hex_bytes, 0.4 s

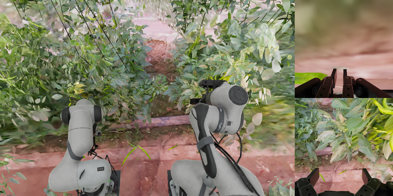R 301 781 474, -3 89 45, 100 4 -2, 88. L -462 1494 392, -10 73 -68, 99 2 -13, 17. Camera 1509, 2 84 54, 100 -2 0

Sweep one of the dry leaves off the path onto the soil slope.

8008008008008008000008018008007EC7FA7FCD00
